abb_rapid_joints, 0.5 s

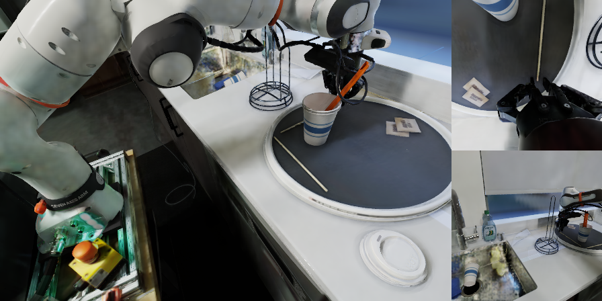R joints -17 62 28 -53 -27 111 3, 788 -38 43, 1 1 -100, -6 100 1, 26. Camera 271 -492 464, 19 71 -68, 91 -39 -16
MoveAbsJ [-17.1,62.2,28.2,-52.5,-26.6,111.1,2.6], vmax, fine, tool0;
g_MoveTo 26.4;

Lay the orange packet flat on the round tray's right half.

MoveAbsJ [-17.2,59.6,29.3,-50.5,-26.1,106.7,1.9], vmax, fine, tool0;
